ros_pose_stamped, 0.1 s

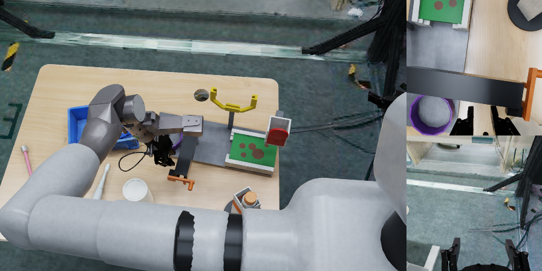R 574 -225 144, 81 14 -57, 15 -99 -2, 70. L 350 353 101, 2 -34 -94, -100 -4 -1, 25. Camera -147 225 1115, 49 4 -87, 8 -100 0
right_pose: {position: {x: 0.5744, y: -0.2245, z: 0.1444}, orientation: {x: -0.883, y: -0.063, z: -0.464, w: 0.045}}
right_gripper: {position: 0.0702}
left_pose: {position: {x: 0.3503, y: 0.3528, z: 0.1006}, orientation: {x: 0.710, y: -0.682, z: 0.128, w: 0.118}}
left_gripper: {position: 0.0254}

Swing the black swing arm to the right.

left_pose: {position: {x: 0.3486, y: 0.3456, z: 0.1009}, orientation: {x: 0.719, y: -0.673, z: 0.130, w: 0.116}}
left_gripper: {position: 0.0264}
